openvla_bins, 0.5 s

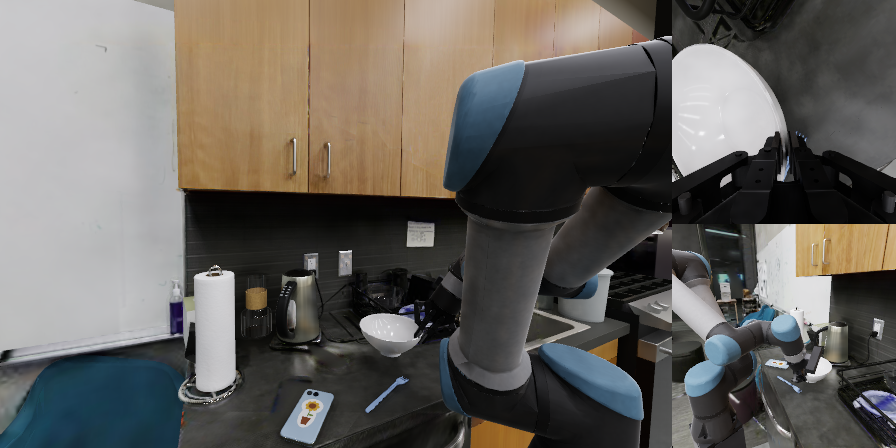R 231 304 733, -47 85 25, 79 53 -31, 7. Camera 455, 1 -100 -6

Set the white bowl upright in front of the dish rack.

200 128 150 129 96 126 1
